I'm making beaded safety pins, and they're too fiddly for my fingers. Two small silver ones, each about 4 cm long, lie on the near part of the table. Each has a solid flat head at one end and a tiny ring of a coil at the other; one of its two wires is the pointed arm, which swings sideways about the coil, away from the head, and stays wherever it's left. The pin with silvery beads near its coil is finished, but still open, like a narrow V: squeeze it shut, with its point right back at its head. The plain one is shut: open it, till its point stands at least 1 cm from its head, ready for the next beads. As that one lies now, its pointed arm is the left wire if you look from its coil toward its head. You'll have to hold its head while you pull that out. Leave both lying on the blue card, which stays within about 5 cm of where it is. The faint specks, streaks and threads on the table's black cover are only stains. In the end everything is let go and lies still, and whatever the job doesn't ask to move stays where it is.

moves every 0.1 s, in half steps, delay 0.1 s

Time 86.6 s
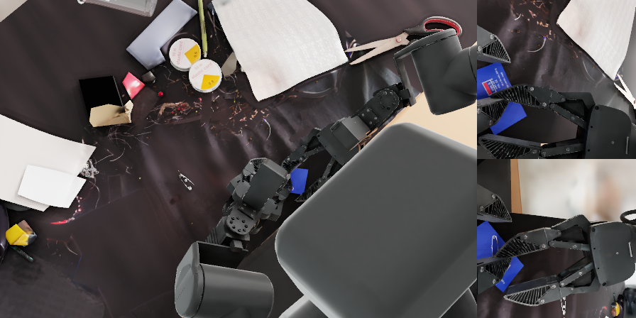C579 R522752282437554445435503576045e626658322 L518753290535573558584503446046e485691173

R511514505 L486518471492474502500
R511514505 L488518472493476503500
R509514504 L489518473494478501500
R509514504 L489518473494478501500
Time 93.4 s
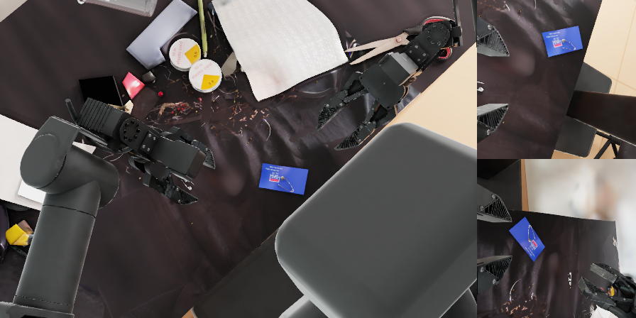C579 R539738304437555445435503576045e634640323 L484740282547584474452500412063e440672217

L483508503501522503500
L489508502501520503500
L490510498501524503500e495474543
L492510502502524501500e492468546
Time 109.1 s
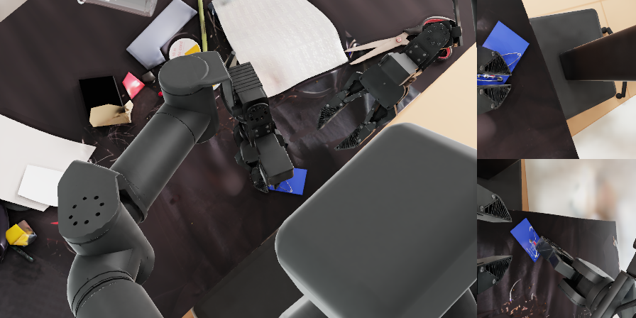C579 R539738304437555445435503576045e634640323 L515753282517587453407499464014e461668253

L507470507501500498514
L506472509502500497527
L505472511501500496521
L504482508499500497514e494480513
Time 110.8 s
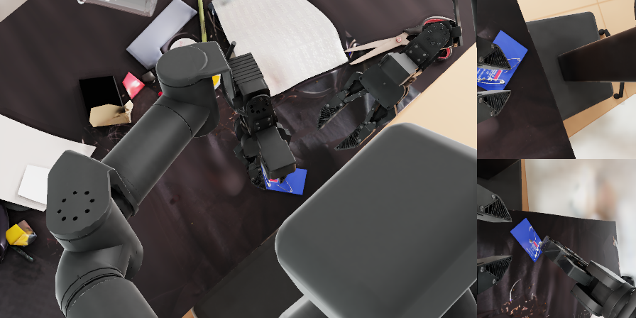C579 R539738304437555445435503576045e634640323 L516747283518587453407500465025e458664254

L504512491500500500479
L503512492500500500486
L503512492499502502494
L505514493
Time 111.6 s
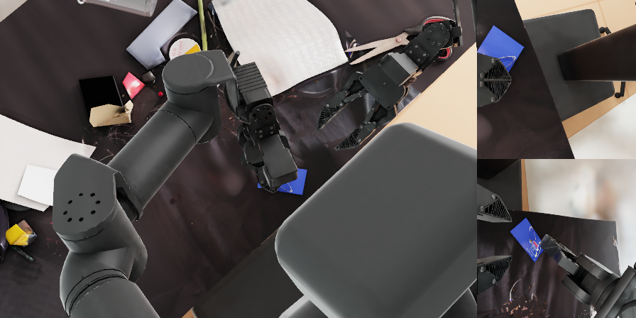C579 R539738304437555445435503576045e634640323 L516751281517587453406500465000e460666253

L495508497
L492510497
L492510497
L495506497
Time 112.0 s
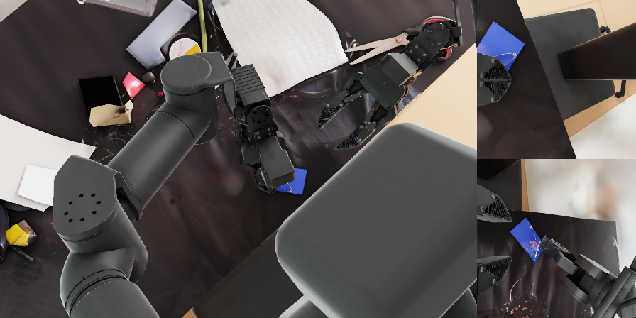C579 R539738304437555445435503576045e634640323 L515752281517587453406500465000e460666253

L497504498
L498502499
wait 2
L500500500
L502496501
L502490501
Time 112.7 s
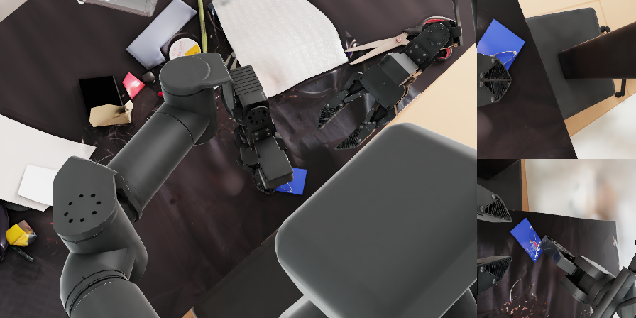C579 R539738304437555445435503576045e634640323 L515753281517587453406499465000e459666253

L502484501
L489466505501492498514
L478448507501484498512
L463446511500484500532
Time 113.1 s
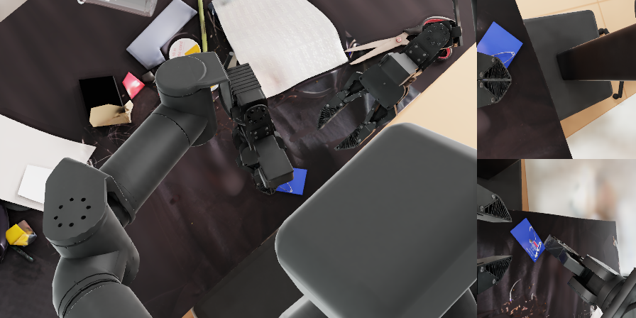C579 R539738304437555445435503576045e634640323 L513747281520586453408500460009e455664251

L458452512500484500525
L455462512503480499540
L453466511503476499532e448464473
L474478506500486500522e469472488
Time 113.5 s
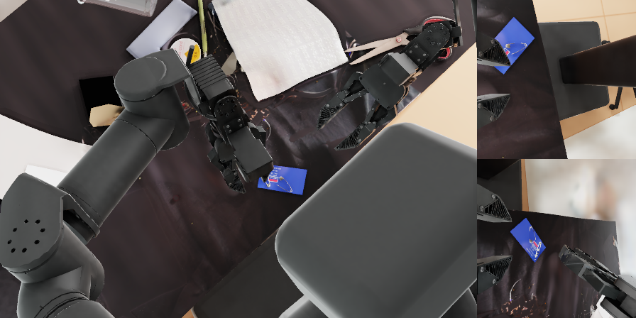C579 R539738304437555445435503576045e634640323 L506740282526586456414500450044e446661246

L488492504501498503509
hold
hold
hold
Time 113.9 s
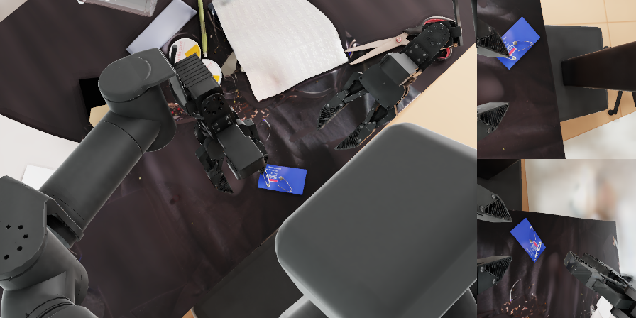C579 R539738304437555445435503576045e634640323 L503738283527586457416500446060e443658245

hold
hold
hold
hold
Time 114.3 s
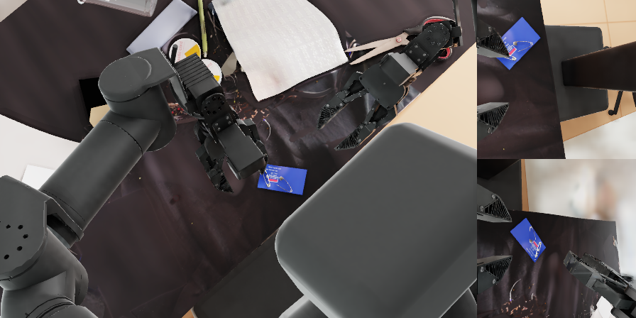C579 R539738304437555445435503576045e634640323 L503738283527586457416500446060e443658245

hold
hold
hold
hold
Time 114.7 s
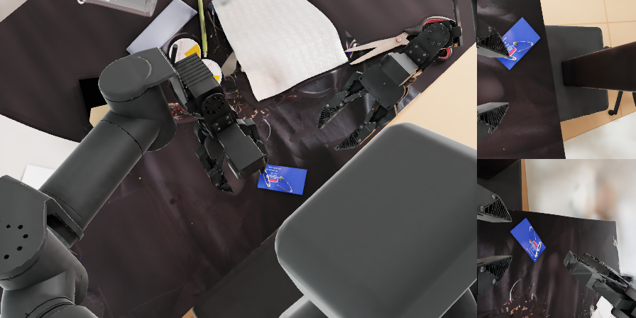C579 R539738304437555445435503576045e634640323 L504738283527586457416500447060e443658245

hold
hold
hold
hold
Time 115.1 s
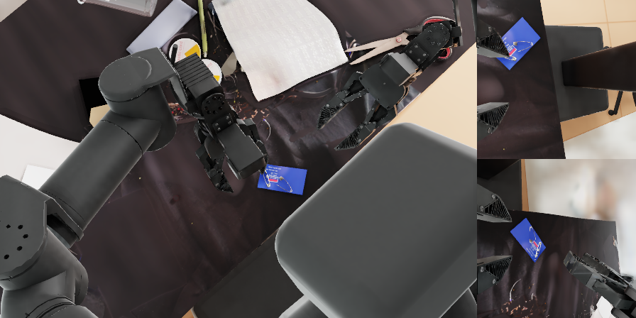C579 R539738304437555445435503576045e634640323 L504738283527586457416500447060e443658245

done
